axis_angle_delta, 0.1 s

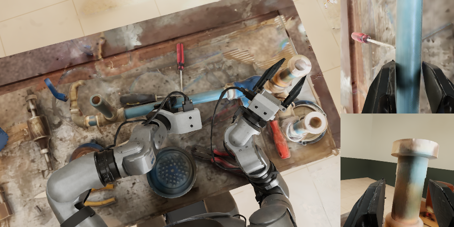R 278 -291 209, 53 -75 40, -84 -54 10, 46. L 315 -57 51, 47 -50 -73, -82 7 -57, 28. Camera 160 3 761, 19 -6 -98, -30 -95 0

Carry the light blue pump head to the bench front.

right position: -0.6 1.3 2.1; rotation: -0.38 -0.91 0.17 5.1; gripper: 0.0
left position: 0.2 0.2 0.6; rotation: -0.25 -0.78 -0.57 1.9; gripper: 0.0
